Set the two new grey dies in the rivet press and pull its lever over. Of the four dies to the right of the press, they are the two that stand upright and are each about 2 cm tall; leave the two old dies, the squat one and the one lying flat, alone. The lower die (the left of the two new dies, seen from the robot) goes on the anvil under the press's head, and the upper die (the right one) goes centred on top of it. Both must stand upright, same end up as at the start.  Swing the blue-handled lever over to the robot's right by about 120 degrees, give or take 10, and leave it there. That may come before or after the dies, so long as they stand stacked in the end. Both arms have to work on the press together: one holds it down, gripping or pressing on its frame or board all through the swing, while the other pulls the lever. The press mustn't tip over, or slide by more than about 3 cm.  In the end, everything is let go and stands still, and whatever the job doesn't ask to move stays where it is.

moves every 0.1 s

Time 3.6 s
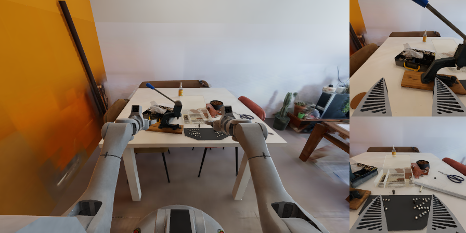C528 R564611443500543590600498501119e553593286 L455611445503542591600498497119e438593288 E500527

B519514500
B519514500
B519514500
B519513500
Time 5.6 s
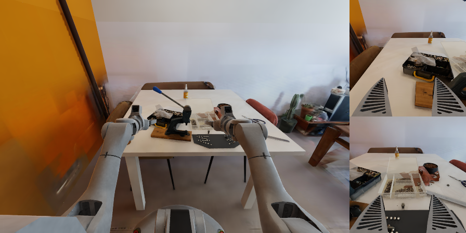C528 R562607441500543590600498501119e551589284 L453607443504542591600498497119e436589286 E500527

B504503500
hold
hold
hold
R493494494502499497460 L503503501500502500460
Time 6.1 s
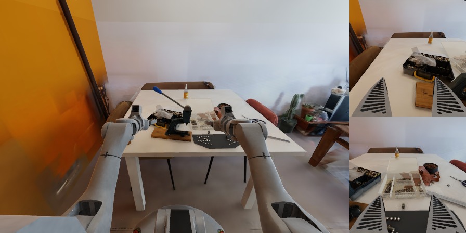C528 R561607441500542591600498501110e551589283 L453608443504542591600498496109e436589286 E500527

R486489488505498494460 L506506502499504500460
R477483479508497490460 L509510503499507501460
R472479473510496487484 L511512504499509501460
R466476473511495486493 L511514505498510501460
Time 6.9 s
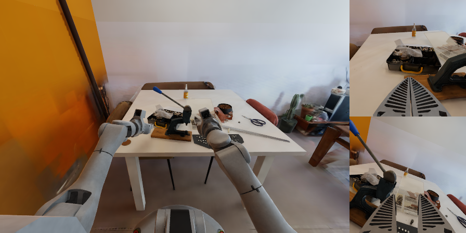C528 R534588427498516599592462508059e554597264 L463619446526546585596499472000e426583292 E500527

R459476499512495486500 L511513506498510501500
R458477504512495485500 L510512506498510501500
R458474507512495485500 L510511506499510501500
R457474508512495486500 L508510506499509501500
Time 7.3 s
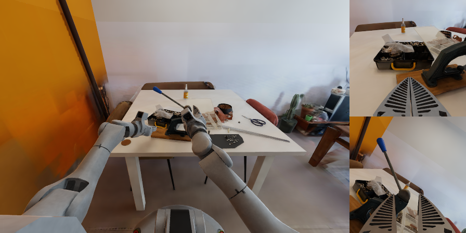C528 R516580428492501600582443507059e555596266 L469625448537549579591500458000e422577297 E500527

R457473508513496486500 L507509506499508500500
R457474509513495486500 L505505505500505500500
R456475511513495486500 L504503504500504500500
R456476516512496486500 L503501502
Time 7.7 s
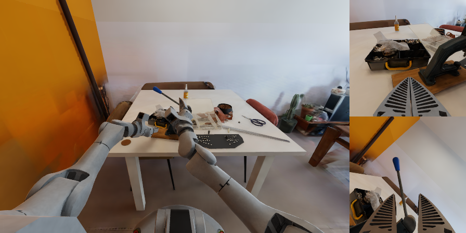C528 R498572432484487598568426501059e554593275 L471628449543550575587499451000e421573301 E500527

R453477520511496487500
R455477523511496489500
R457479524511496489500
R467484518508497492500
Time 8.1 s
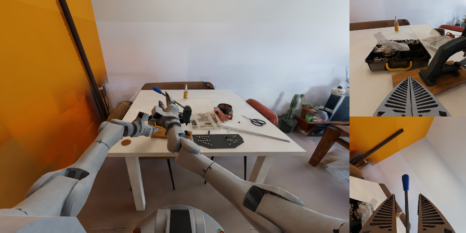C528 R481566441476477594555417494059e548587287 L471627449543550575587499451000e421573302 E500527

R477486512505497495500
R488492505503498497500
R496495501
R498498499
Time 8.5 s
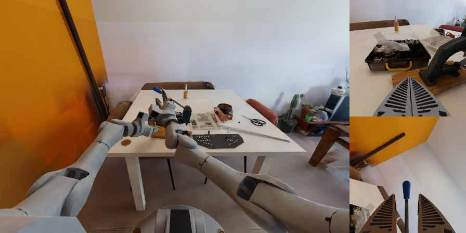C528 R477563443474475593552415492059e546584291 L471627449543550575587499451000e421573302 E500527

R498498498
R498498498
R498498498
R498499498
R498499498
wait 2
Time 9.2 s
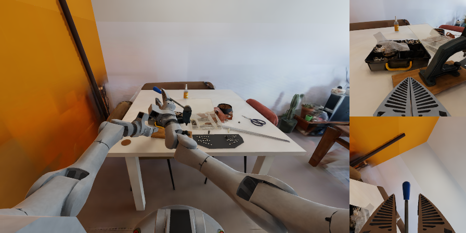C528 R477563443473475593552415492059e545583291 L471627449543550575587499451000e421573302 E500527

R496497507500500500483 L501504501
R493495515500500501483 L503508503
R491491521500500501491 L505510504
R491489524 L505509505
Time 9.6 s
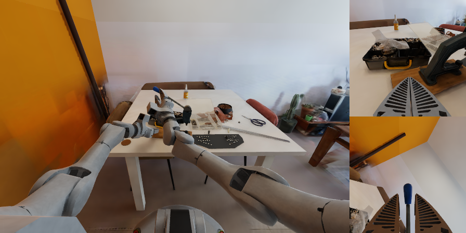C528 R474562449473475593552415492040e541579295 L472631450543550575587499451000e422572303 E500527

R492489521 L504509505
R493490518 L503508505500499501500
R496494510 L502505503
R499496504 L502501501
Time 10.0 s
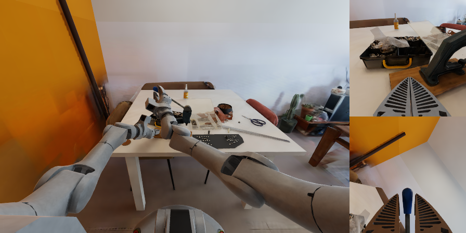C528 R472560454473475593552415492040e536573300 L473633452543550575587499451000e424571304 E500527

R501499501
R502499501
R502499501
R502500502
R502501502
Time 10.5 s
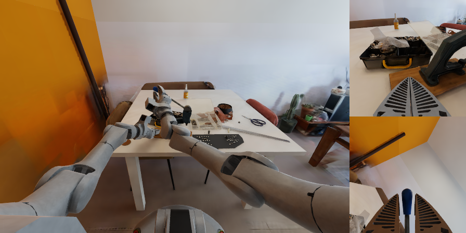C528 R472559454473475593552415492040e536573300 L473633452542550576587499451000e424571305 E500527

R502500501
R502499501
R502500501
R503501502
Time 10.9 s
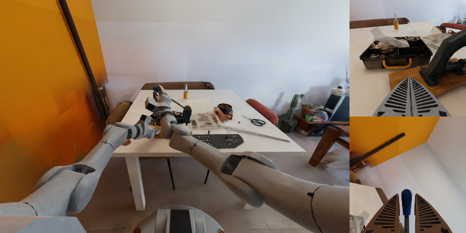C528 R471559454473474593552415491040e536573300 L473633452542550576587500451000e424571305 E500527

R503501502
R502501501
R502501501
R502502502
R503502502
R502500501
R502499501
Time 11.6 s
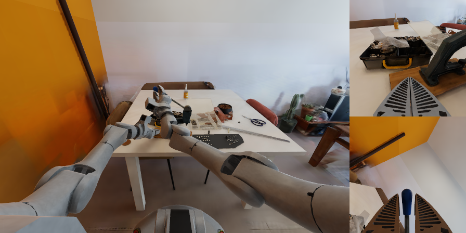C528 R472559454473474593552415491040e536573300 L473633452542550576587500451000e424571304 E500527

R502501501
R502501501
R502501501
R503502501
R503502502
R502502502
R502502501
hold
